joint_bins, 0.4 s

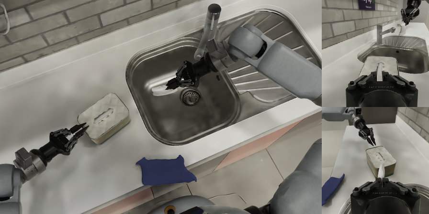R joints 13 27 -45 98 56 -29 -60, 477 -107 197, 11 81 -57, 99 -14 -2, 3. L joints 59 -22 -18 -99 -51 13 54, 489 187 121, 37 -87 -33, -92 -39 -1, 13. Camera 113 66 1090, 32 -14 -94, -40 -92 0

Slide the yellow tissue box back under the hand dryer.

122 76 130 134 132 135 125 0 87 125 152 119 150 165 146 160
